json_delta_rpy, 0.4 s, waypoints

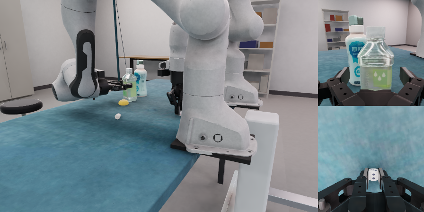R 141 50 24, 0 -1 -100, -31 -95 1, 16. L 460 -50 85, -43 -90 -1, -90 43 0, 85. Camera -152 842 276, 42 -87 -27, -90 -44 0

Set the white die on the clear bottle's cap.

{"right": {"position": {"x": 0.4, "y": 0.5, "z": -0.2}, "rotation": {"roll": 0.3, "pitch": 0.2, "yaw": 0.0}, "grip": 0.00}, "left": {"position": {"x": -4.1, "y": 1.2, "z": 4.0}, "rotation": {"roll": -0.5, "pitch": 0.0, "yaw": -1.0}}}
